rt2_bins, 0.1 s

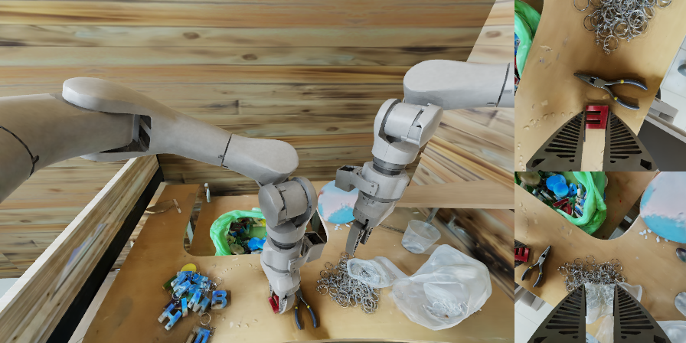R 249 -235 185, 0 0 -100, 62 -79 0, 48. L 159 -28 78, 0 0 -100, -91 -42 0, 37. Base. Camera -114 22 645, 84 1 -54, 1 -100 0

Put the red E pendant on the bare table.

0 128 128 128 128 128 128 151 128 128 128 128 128 128 195 128 128 128
